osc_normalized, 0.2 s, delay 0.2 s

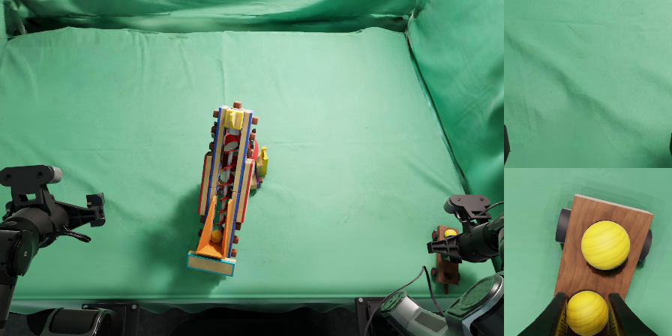R 134 -445 38, 0 0 -100, -1 -100 0, 24. L 209 315 201, 60 5 -80, 7 -100 0, 99. Camera 0 0 851, 38 -2 -92, -2 -100 1

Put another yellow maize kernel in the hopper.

[0.278, 0.085, 0.156, -0.109, -0.050, 0.214, 1.00, 0.000, 0.000, 0.000, 0.000, 0.000, 0.000, -1.00]
